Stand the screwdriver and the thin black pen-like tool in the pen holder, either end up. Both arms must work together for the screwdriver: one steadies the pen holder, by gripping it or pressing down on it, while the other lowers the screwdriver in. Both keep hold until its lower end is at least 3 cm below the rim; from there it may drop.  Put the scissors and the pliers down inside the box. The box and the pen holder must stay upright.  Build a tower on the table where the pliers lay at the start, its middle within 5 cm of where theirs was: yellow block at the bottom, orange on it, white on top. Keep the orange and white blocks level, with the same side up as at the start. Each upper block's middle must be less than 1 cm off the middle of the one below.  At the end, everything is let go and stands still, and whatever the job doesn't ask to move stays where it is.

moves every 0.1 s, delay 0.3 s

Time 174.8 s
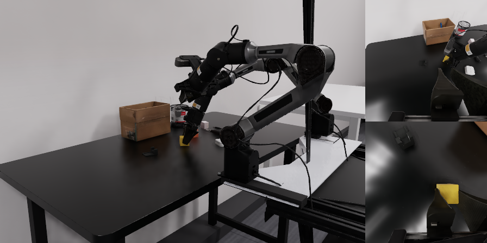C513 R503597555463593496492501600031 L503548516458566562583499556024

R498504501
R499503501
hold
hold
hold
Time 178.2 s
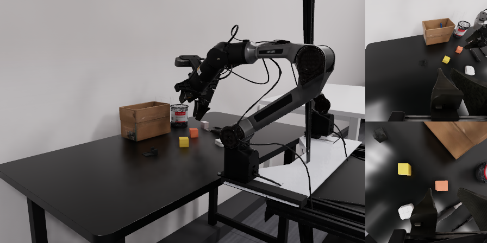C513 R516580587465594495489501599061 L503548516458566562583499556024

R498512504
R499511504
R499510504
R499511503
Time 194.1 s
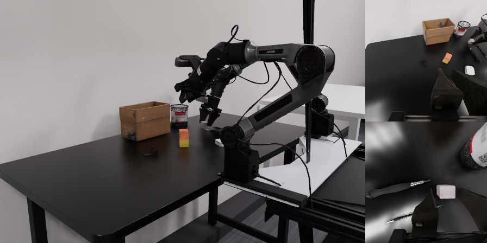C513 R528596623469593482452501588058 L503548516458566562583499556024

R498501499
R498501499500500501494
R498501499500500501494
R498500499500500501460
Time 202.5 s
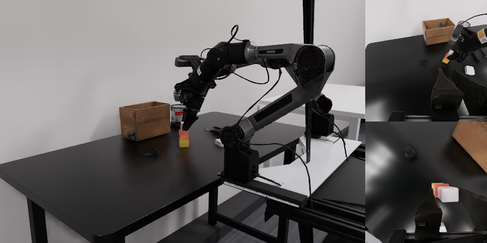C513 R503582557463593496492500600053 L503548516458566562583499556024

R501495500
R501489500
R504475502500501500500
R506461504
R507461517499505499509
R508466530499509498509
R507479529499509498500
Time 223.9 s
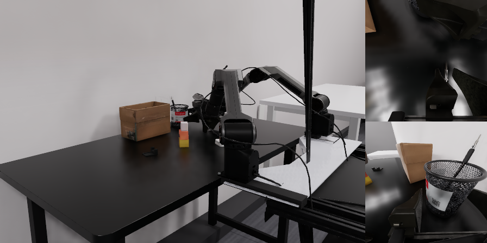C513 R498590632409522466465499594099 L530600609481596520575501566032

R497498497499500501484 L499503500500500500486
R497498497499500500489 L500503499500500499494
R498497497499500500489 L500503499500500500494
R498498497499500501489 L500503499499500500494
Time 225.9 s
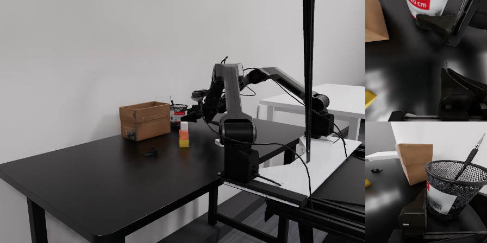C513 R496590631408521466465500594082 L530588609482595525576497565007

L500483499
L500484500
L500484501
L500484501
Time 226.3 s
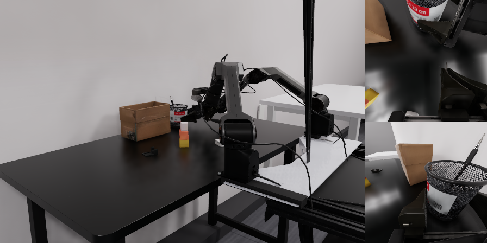C513 R496590631408521466465500594082 L529586609482595526575497566007

L500484501
L500487501
L501492500
L501497500
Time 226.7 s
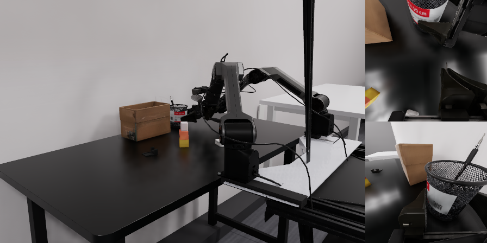C513 R496590631408521466465500594082 L529585609482595526575497566007

hold
hold
hold
L498492499503501501494
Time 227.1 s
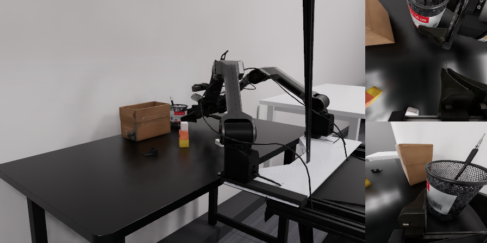C513 R496590631408521466465500594082 L529582609481594527575496566007

L495484498505502501494
L490467495510504503494
L484452493515505505494
L481443486519506506494
L479440481521507507494
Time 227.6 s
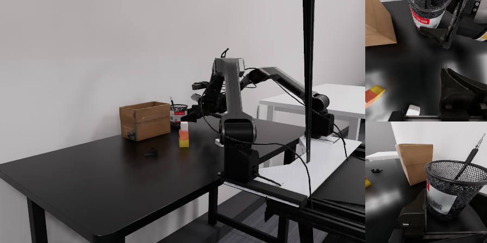C513 R496590631408521466465501594082 L529577608481593530577494564007

L481443475522508508494
L484446471522509508494
L484455480522509509494
L482461490523508510494
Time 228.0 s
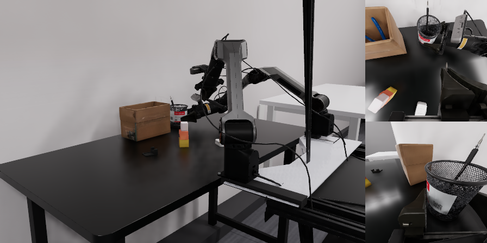C513 R496590631408521466465501594082 L525560602479585548581488557007

L480467506523508511494
L479471516522508511494
L481471520522509511494
L484471519522509511494
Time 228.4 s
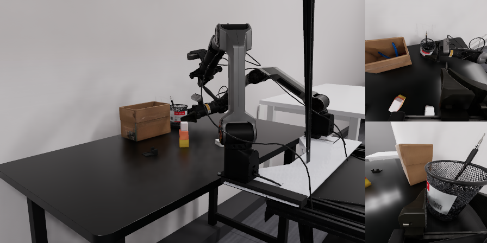C513 R496590631408521466465501594082 L518543595477566571588483544007

L488470515522510512494
L491469512522511511494
L495471514521512510494
L498474517521513509494
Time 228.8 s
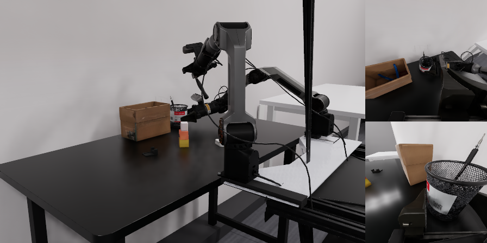C513 R496590631408521466465501594082 L513535601478548585593485533007

L497484528519512509494
L495497538517511508494
L494504538513509507494
L491507538514508505494
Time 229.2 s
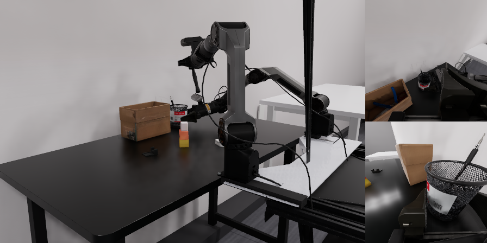C513 R496590631408521466465501594082 L511524607487522597598491516007

L488507538516507506494
L488508536516507506494
L485514533517506507494
L483518531519505507494
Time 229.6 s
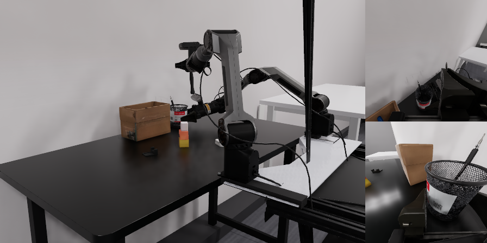C513 R496590631408521466465501594082 L510527618494510599600497506007

L485514523516504505494
L485520514513502504494
L486525509512502503494
L488529504509501502494
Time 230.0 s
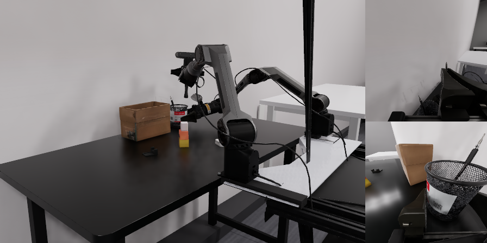C513 R496590631408521466465501594082 L506534630502493600600506499007

L489530500506500500494
L491525497504499499494
L492520496504499498494
L493518496503499498494
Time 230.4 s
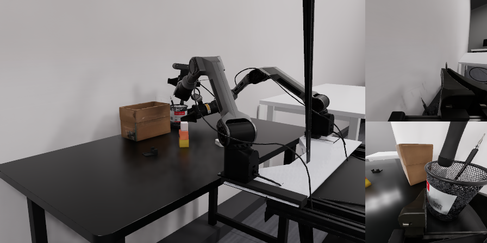C513 R496590631408521466465501594082 L504543634505485599599510497007

L493517496502499498494
L493516496
L493515496
L493513496502499498494
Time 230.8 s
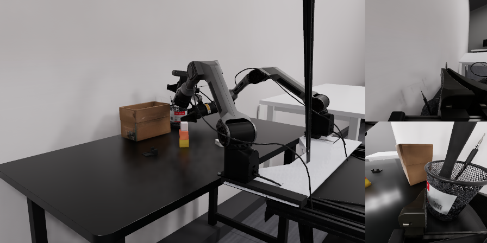C513 R496590631408521466465501594082 L503549634505482598599511497007

L493513496502499497494
L493513496501499497494
L493512496
L494510496
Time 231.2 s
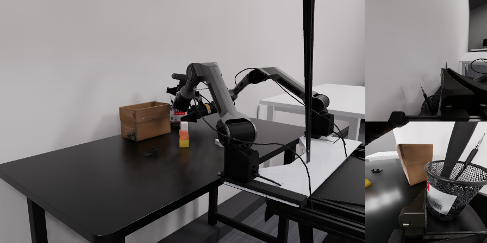C513 R496590631408521466465501594082 L503552633505482598599511497007

L494507497
L494506497
L494505497
L494505497
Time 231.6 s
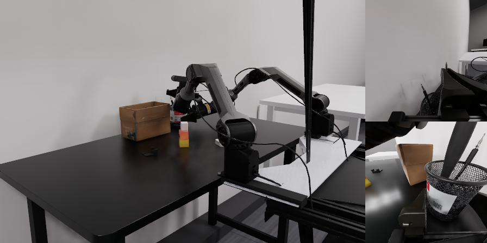C513 R496590631408521466465501594082 L503554633505483598599511497007

L494504497
L495504497
L497503498
L499502499
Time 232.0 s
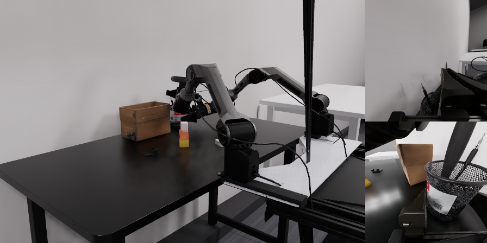C513 R496590631408521466465501594082 L502554633505482598599510497007

hold
hold
hold
R500500500500500500518 L500500500500500500520
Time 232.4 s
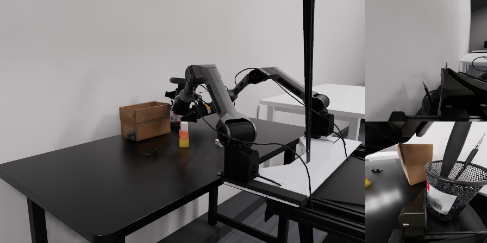C513 R496590631408521466465501594082 L501555632504481598600509498007

R500500500500500500518 L500500500500500500520
R500500500500500499512 L500500500500501500514
R500502501
R500503501
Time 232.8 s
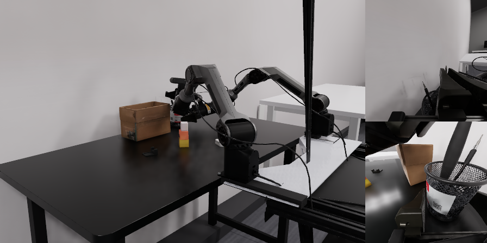C513 R496589631408521466465500594098 L501555632504481598600509498024

R500503501
R500503501
R505503503 L502498497
R508502505 L501495492
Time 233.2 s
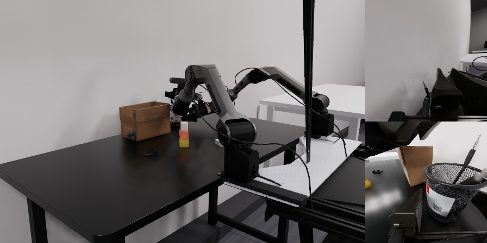C513 R496589631408521466465501594099 L501555632503481598600509498025

R521500509 L499489481500499500500
R533498513 L498479472
R526497509 L498479478
R527491509502501502500 L490476479499495502500
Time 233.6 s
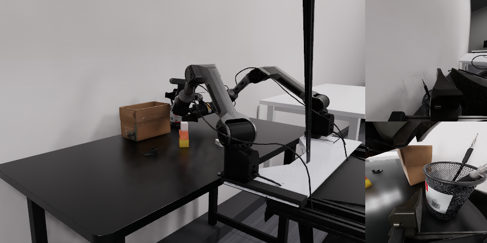C513 R498589632408522467466502594099 L501556630504483598600508497025

R529486508503502502500 L483476478496492503500
R525486506503501502500 L484480481496492503500
R521480509505506504500 L476481481494489502500
R519476509507509504500 L469483479491485501500
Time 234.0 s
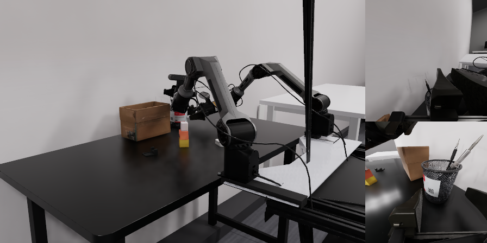C513 R507588636408523468468501595099 L499550623502483598600508500025

R515478507507510504500 L471486481491486501500
R512477511508512503500 L470486477490485500500
R510477515509515502500 L470487473489485499500
R509480515509514501500 L473489473490486499500
